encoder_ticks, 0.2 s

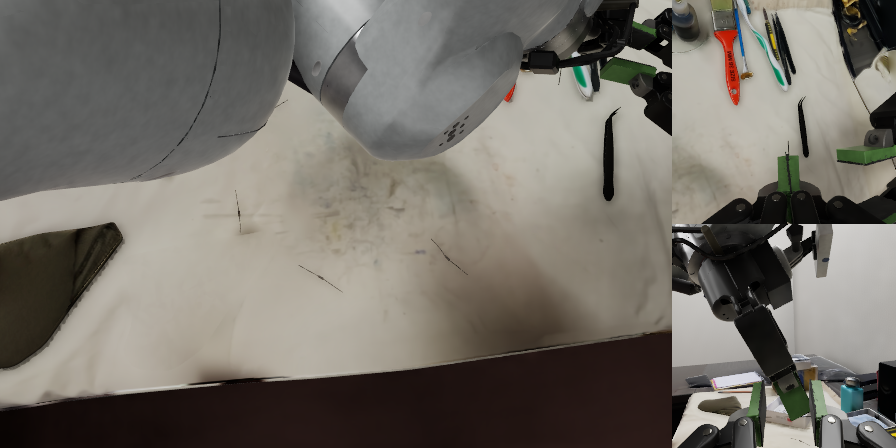R joints 65 -83 -111 -144 18 120 -121, 411 -261 244, 17 95 27, 98 -18 0, 35. L joints -63 10 13 -129 -1 172 -41, 427 -217 223, 37 -40 -83, -22 -91 34, 0. Camera -10 -3 841, 39 -2 -92, 0 -100 2
2783,1109,791,412,2256,3415,674,35,1326,2165,2191,580,2036,4006,1580,0

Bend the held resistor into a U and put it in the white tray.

2788,1123,794,411,2272,3411,662,35,1302,2122,2210,571,2057,3974,1517,0
